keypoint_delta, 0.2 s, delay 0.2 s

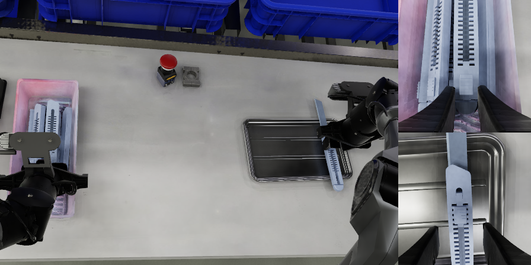R 447 824 419, -2 100 9, 100 1 7, 37. L -132 815 316, -5 79 62, 100 0 8, 21. Camera 875, 16 88 45, 98 -18 0

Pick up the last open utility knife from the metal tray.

R501523504505501501496500500 L500500501511500499486500496
